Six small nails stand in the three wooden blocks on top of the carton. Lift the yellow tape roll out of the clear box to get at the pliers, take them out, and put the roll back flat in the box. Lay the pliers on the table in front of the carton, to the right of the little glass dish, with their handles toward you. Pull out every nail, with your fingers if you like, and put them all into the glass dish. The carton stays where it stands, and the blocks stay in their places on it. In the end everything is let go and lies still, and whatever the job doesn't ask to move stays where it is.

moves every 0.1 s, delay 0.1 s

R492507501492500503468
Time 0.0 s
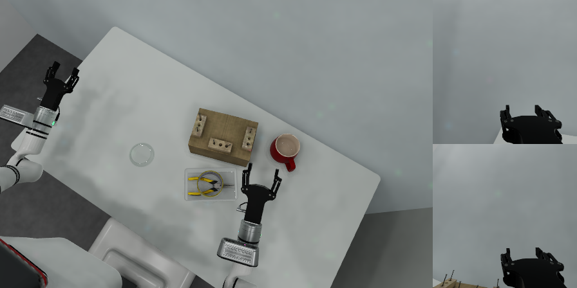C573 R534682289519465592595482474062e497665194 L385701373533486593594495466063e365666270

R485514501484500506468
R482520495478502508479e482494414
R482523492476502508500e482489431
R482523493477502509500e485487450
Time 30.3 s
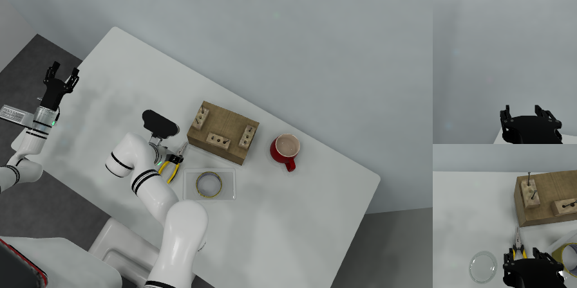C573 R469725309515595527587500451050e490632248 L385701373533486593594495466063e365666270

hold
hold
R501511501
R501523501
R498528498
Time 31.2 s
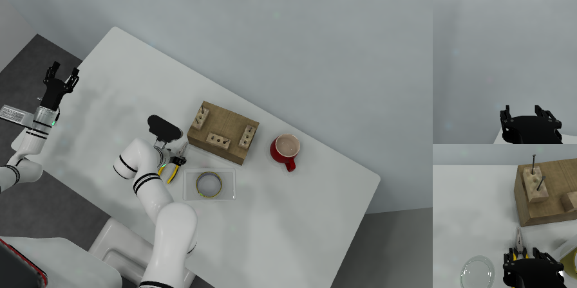C573 R470738310515595527587500451050e485637247 L385701373533486593594495466063e365666270

R497510498
R498509499e494498502
R499508499e494497503
R497506501
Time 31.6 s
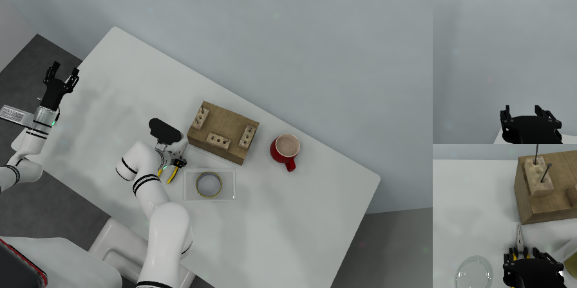C573 R470741310515595527587500451050e482638247 L385701373533486593594495466063e365666270

R498507500
R497507499
R497504499
R497502499
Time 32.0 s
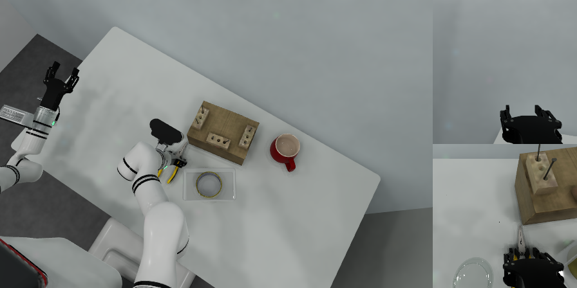C573 R470743310515595527587500451050e481638247 L385701373533486593594495466063e365666270

R498501499
R498500499
hold
hold
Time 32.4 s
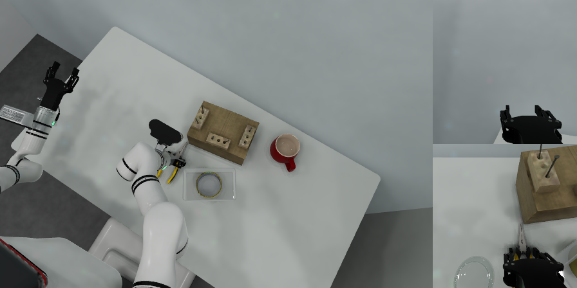C573 R469743309515595527587500451050e481638247 L385701373533486593594495466063e365666270

hold
hold
R500500500500500500472
R500500500500500500472
R500500500500500500482
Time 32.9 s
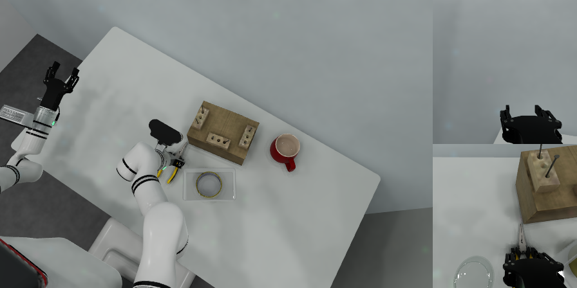C573 R469743309515595527587500451041e482638247 L385701373533486593594495466063e365666270

R500500500500500500482
R500500500500500500482
R499490498
R498481496
R499482494
R499488491
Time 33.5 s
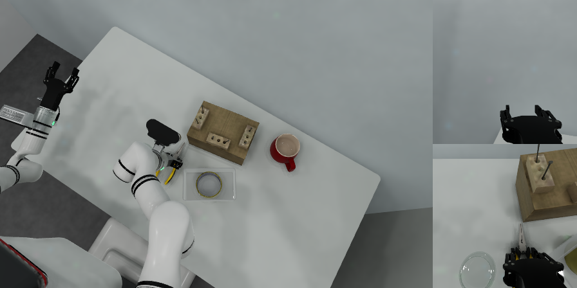C573 R468737307515595527587500451041e486636247 L385701373533486593594495466063e365666270

R494495481
R491498475500499499490
R491500476
R494499485e506496500
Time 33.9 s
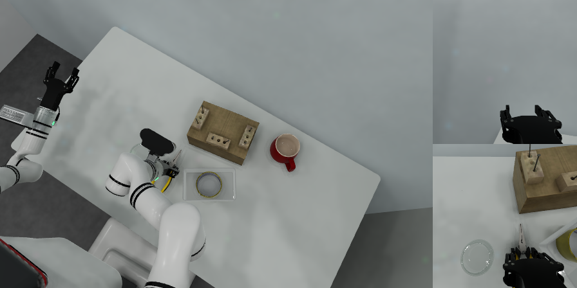C573 R464737298515595527587500451041e489635247 L385701373533486593594495466063e365666270

R497503489e504498500
R498504492
R497504493
R498506496
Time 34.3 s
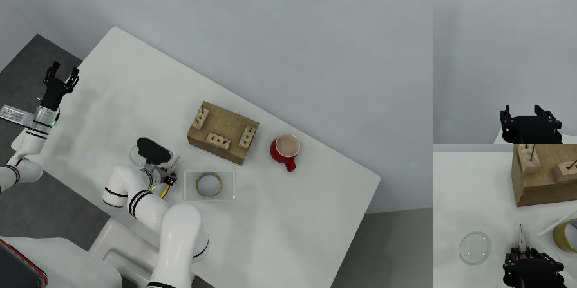C573 R464738294516595527587500451041e490636246 L385701373533486593594495466063e365666270

R499507498
R499508498
R498507498
R498507498
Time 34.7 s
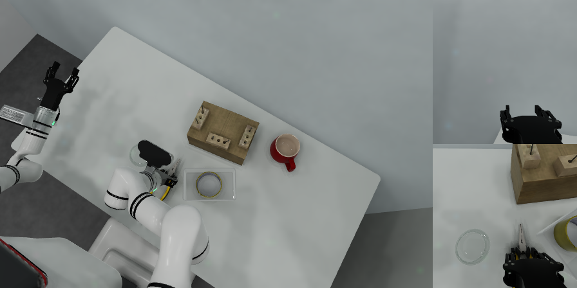C573 R464741293516595527587499451041e490637245 L385701373533486593594495466063e365666270

R498508498
R499505498e501507495
R498502499e502506496
hold
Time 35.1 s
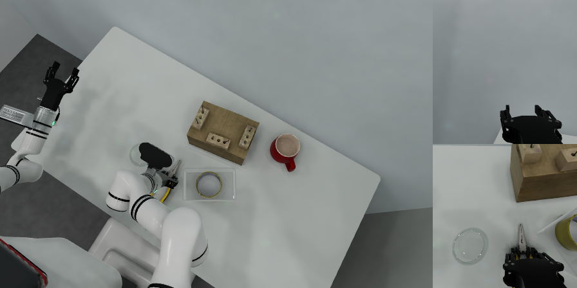C573 R464743293516595527587500451041e490639245 L385701373533486593594495466063e365666270

R498500500
hold
hold
R499500500500499500514 L510499498498507503460
R499500500500499500512 L521499496496515507460
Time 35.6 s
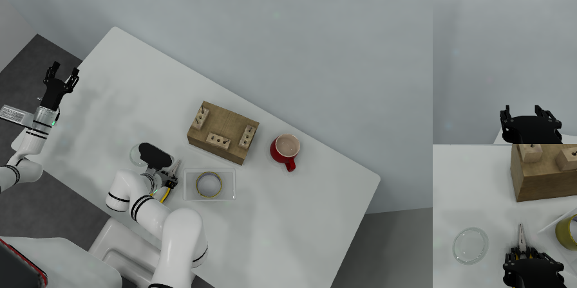C573 R464743293515595527588500452047e491638245 L388700373540488591591496459041e363667267

R499485500501498500509 L520502494495516509460
R500470500501497500500 L516503495495515509469
R503474503 L508501497498509507481
R508474502502498499500 L506501498498508506495
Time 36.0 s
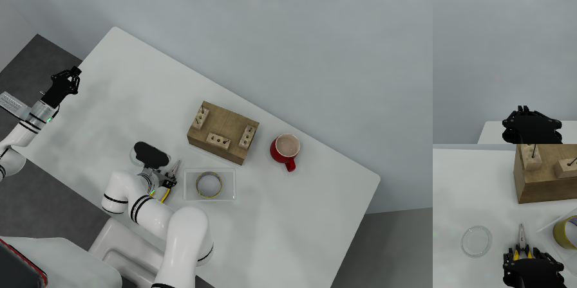C573 R463735293514595528589500454051e494635245 L395700372556497583583501444000e360668263

R507468499502497499500 L512502496496510505500
R510464500502497499500 L511499498498511506500
R508478501 L505501499499506504500
R518485497501499499500 L507500499498507504500
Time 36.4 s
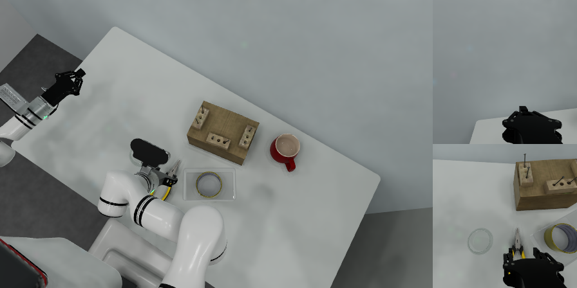C573 R465724292513594531591501458051e501629245 L399701370566504575575503434000e355666265

R527483492501497499500 L514502496497511505500
R535481491502497498500 L513500497498511507500
R537485491502498499500 L519501494497509507500e488496502
R537489490501498499500 L525504491497507507500e492499494
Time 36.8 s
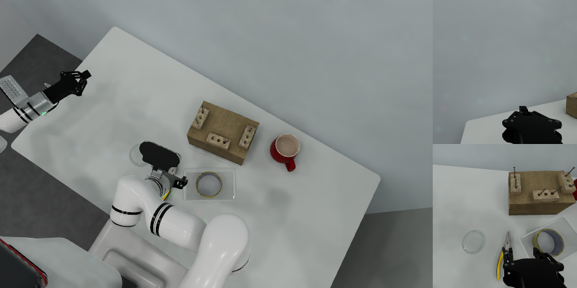C573 R477716288512593534593501463051e512623240 L408702367576514563563505422000e351665267

R539491489501498499500 L526506490496506507500
R525495493 L516504495498503505500
R526495493501499499500 L518505493499503505500
R528492491502497499500 L525511488496503506500
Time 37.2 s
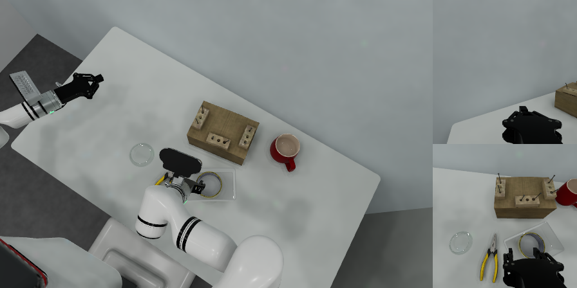C573 R486714286511593535594501467051e521619232 L415704365578522559559506419000e350665266

R538491488502498499500 L533511484496504507500
R526494492 L519507491498502504500
R527495492501500499500 L519507491498502504500
R529493491501497499500 L525511488496503506500
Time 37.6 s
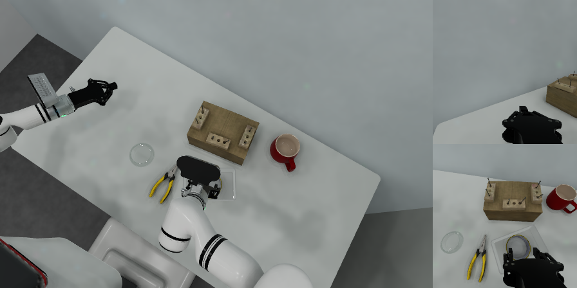C573 R499711282511592538596501471051e529613221 L427709359579532553554505416000e350665265

R538492488501498499500 L532511483497505507500
R526494491e511491475 L519507492499503505500e494496507
R525494491500500499500e509491476 L519507492499503505500e493494511
R527493490501498500500 L522509491497503507500
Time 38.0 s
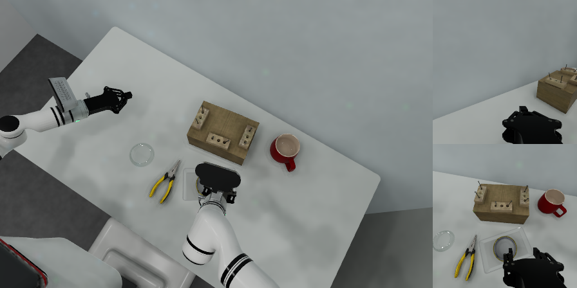C573 R510708278510591539597500474051e534608211 L438714353578541547550504413000e350664268

R535492488501498499500 L530509486498505508500
R525495491 L519504494500503506500
R518496494 L519505493499504505500
R514496495501499500500 L525509490498504506500
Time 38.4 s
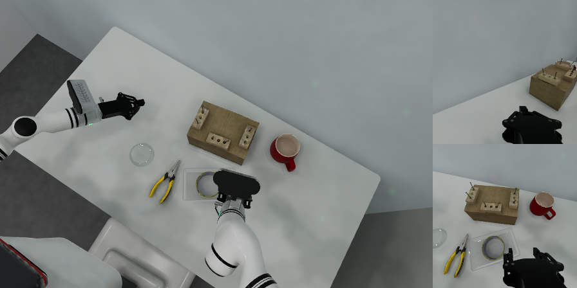C573 R518706276510591541597500476051e536603204 L447717349577550541546503411000e351662273

R519496494 L532511485497505507500
R513498494 L522505490499504505500
R506499497 L523506489499505505500
L528511486497505506500
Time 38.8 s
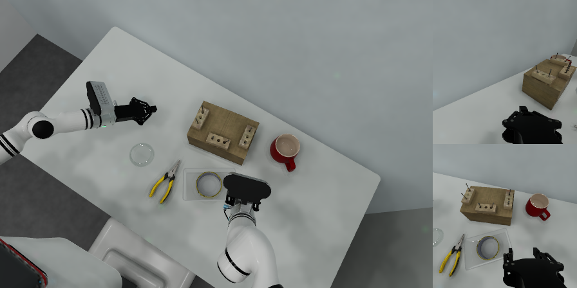C573 R522705274510591541597500476051e536601201 L455721345574556536541503409000e356662277

L535511483496505507500
L524506488498504505500
L523505489499504504500
L522509489497503505500
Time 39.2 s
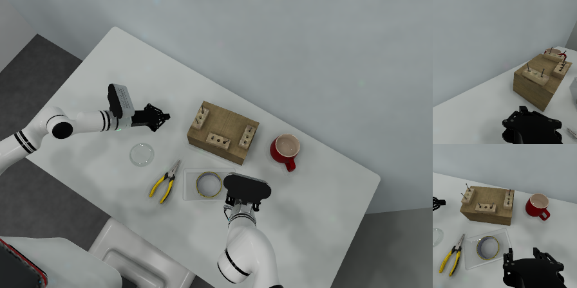C573 R522705274510591541597500476051e536601201 L465725340571564530537503407000e366661281

L524506487497504504500
L520504490498503503500
L515504493498502503500
L513503494498502502500e510492511
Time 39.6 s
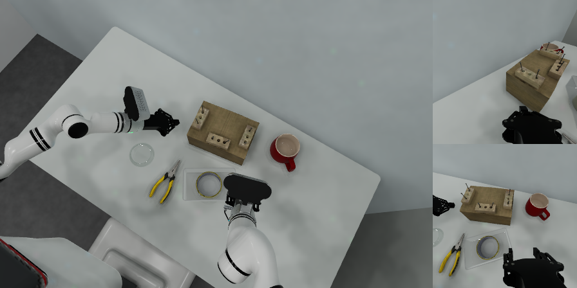C573 R522705274510591541597500476051e536601201 L472728336568569524533501405000e373660283

L511502495499501502500e507492511
L507501499
L506501499500502501500
L506503497
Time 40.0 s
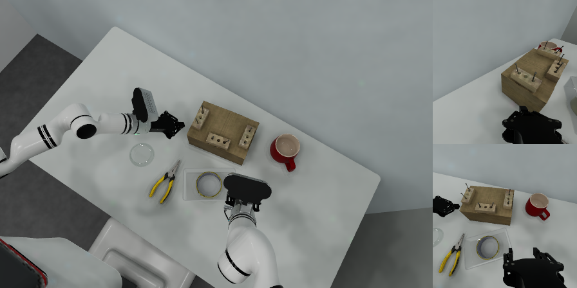C573 R522705274510591541597500476051e536601201 L476729334567571522531500405000e376658286

L507502496499501502500
L507501496
L505500497
L502501499e500496505
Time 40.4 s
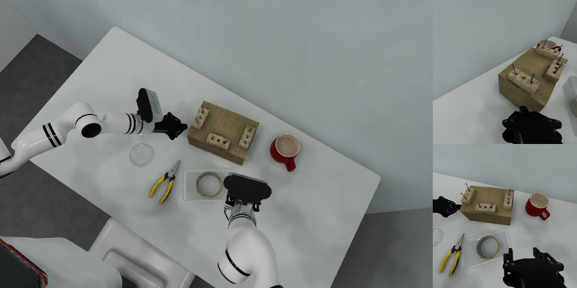C573 R522705274510591541597500476051e536601201 L478730333566572521530500405000e378656287

Le499496505
L500498503
L499499502
hold
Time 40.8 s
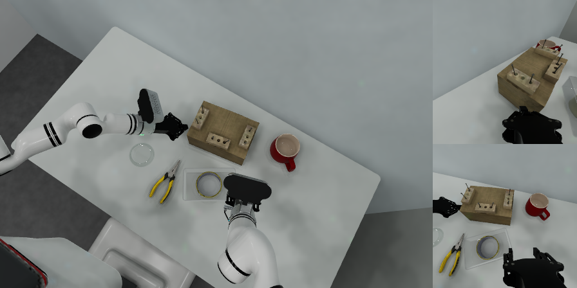C573 R522705274510591541597500476051e536601201 L478729333566572521530500405000e378656288

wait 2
L502501497
L505502494
L507503491
L507502490
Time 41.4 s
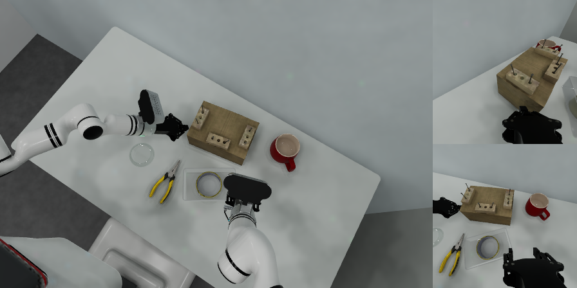C573 R522705274510591541597500476051e536601201 L479730332566572521531500405000e379656288

L505501490
L504501489e498499502
L503502489e497498503
L503498492
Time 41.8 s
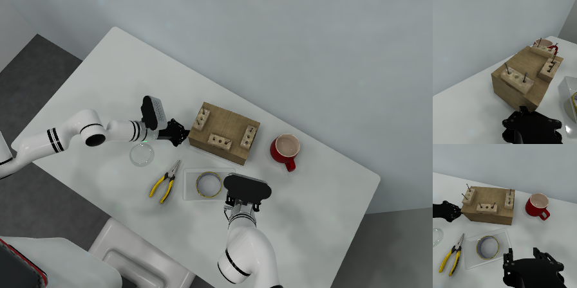C573 R522705274510591541597500476051e536601201 L481731327566572521531500405000e379657287

L503497496
L502500494
L502501492
L503501491
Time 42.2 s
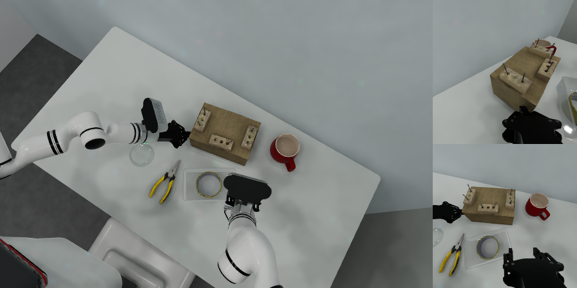C573 R522705274510591541597500476051e536601201 L481730326566572522531500405000e378657287

L503501491e499498503
L503501490e499497504
L503498496
L502498499
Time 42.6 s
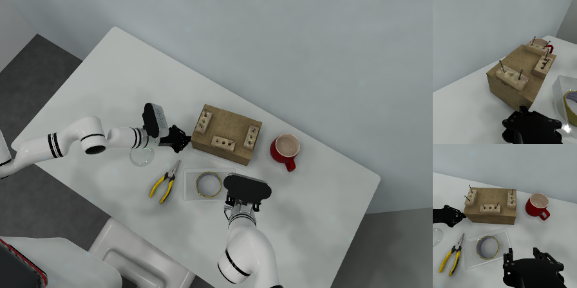C573 R522705274510591541597500476051e536601201 L482731323566572521531500405000e378657287

L502498499
L501499499
hold
hold
L499499496500498499540
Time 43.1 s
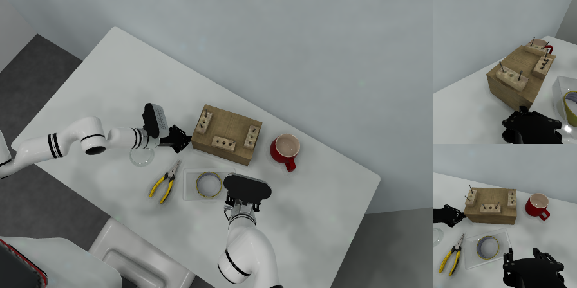C573 R522705274510591541597500476051e536601201 L482730323566572521530500405000e378658286

L497499493501495498540
L496500489501494498540
L497501489500494499534
L497500490500494499521e497508487
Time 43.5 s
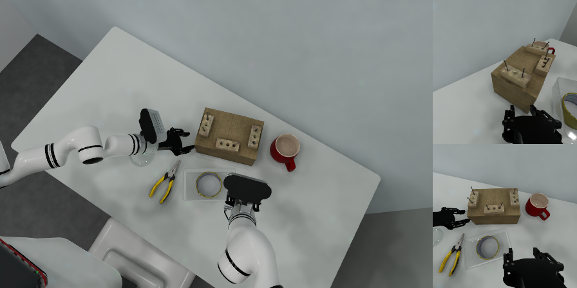C573 R522705274510591541597500476051e536601201 L481730320566570528539500408056e376662279

L497499490500493498510e496507487
L496499491501493499500
L497501492501494499500
L501499491501493498500
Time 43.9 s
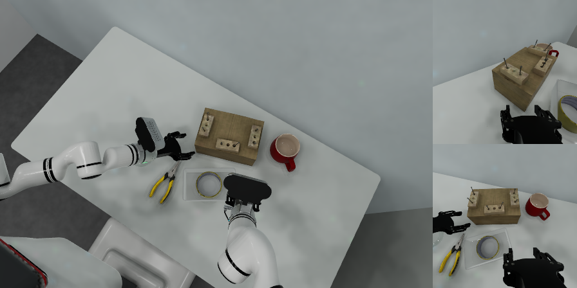C573 R522705274510591541597500476051e536601201 L480729317564568536548501412061e376665273

L503498492501491498500e506505484
L506498490500492498500e507501494
L507497495502494499500
L508497498502493499500
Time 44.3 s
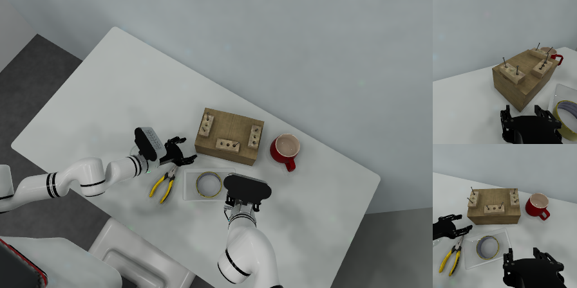C573 R522705274510591541597500476051e536601201 L481728315562566543558499418061e378666269

L509496497502494499500
L507496499502497500500
L507497502502499500500e510493513
L507499504501498500500e511492513
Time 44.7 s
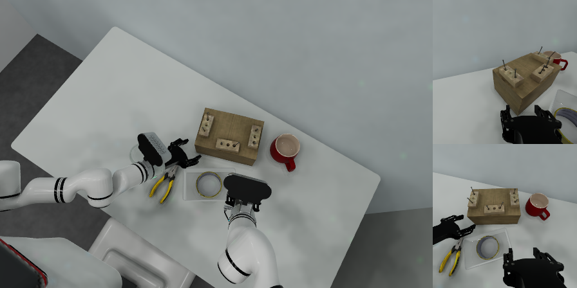C573 R522705274510591541597500476051e536601201 L484727313560564547563498422061e382665272

L505498507
L505499507
L505500508
L506499508e508489517
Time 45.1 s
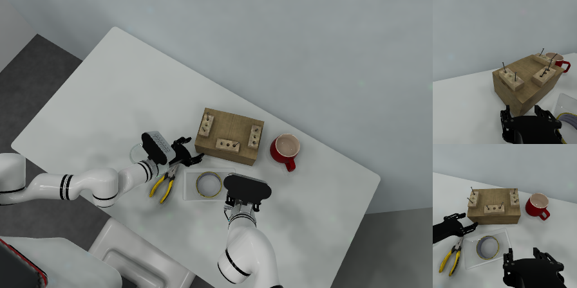C573 R522705274510591541597500476051e536601201 L486727316559564549564500423061e385662276

L505499502e507489517
L502498502
L500499498
L500500495
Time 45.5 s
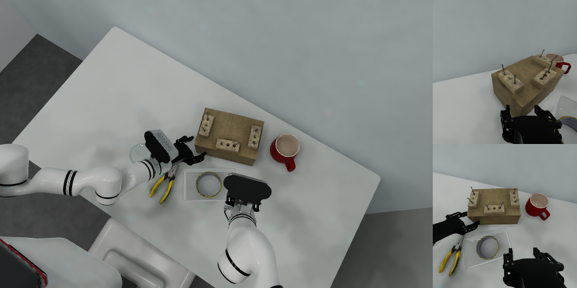C573 R522705274510591541597500476052e536601201 L488727316559564549564500423061e388659279

L501500493e504494508
L501501494e505492511
L501498499
L500499498
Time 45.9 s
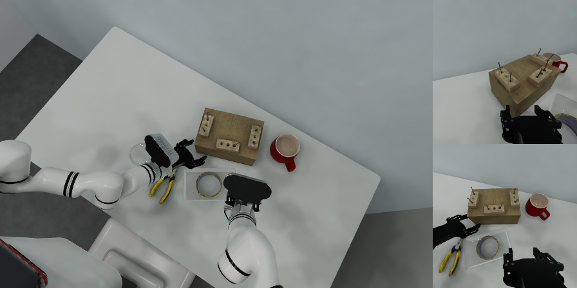C573 R522705274510591541597500476052e536601201 L488727313559564548563500423061e389658281

L500500498
L501500498e502496504
Le502496505
L500499502
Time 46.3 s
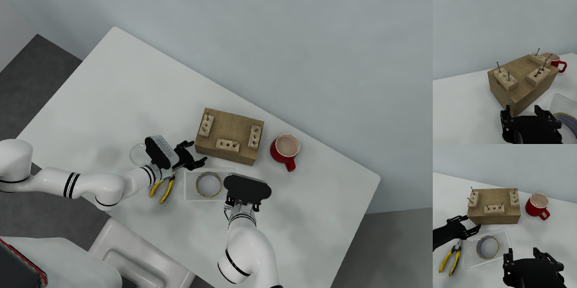C573 R522705274510591541597500476052e536601201 L489727312560564548563499423061e390658281

L498500502
L499500502
hold
hold
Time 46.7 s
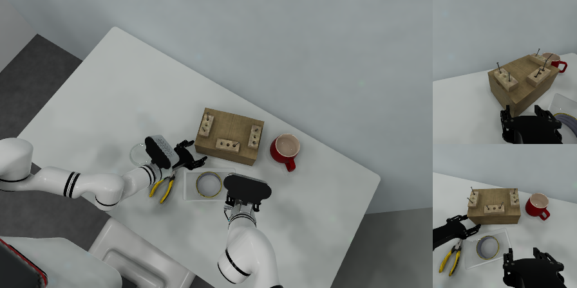C573 R522705274510591541597500476052e536601200 L488727313559564549563500423061e388657283

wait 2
R504503505502506505460 L491493495500503499468
R508506510504512509460 L483486489500506499468
R511508512505516511461 L482480499501506499479
R507509512505516511481 L487476509501505499495
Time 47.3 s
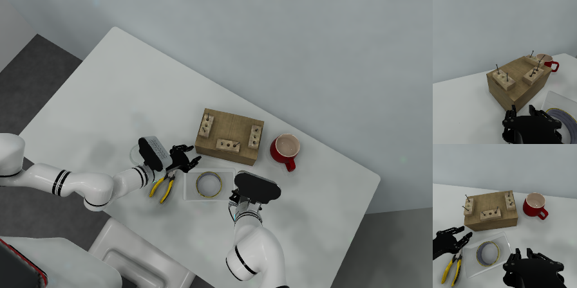C573 R526707278507589545591513460002e536604199 L484720310564563544557499418031e382655288

R506509509504513510500 L491472516501506499500
R504508508503511509500 L493468518501507498500
R505506508503511508500 L494467519502507498500
R505507510504512509500 L495471517502506499500
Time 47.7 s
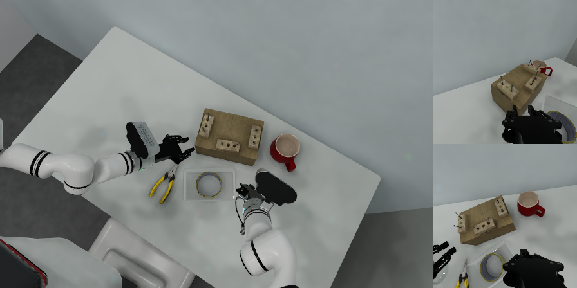C573 R529710281504588548582524448000e536608198 L482710315569561538549499413031e375649296

R507509511504515510500 L496472515502506499500
R508509512504516511500 L498483509501503499500
R507509512505515511500 L499494505
R507509511505515511500
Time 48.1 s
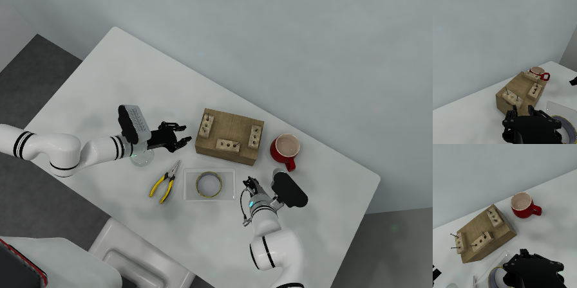C573 R533713286503585553564539434000e536613197 L481703319571560536545500411031e371642302

R507510511504515512500
R507509512505516512500
R507508513505516511500
R506510511504515511500
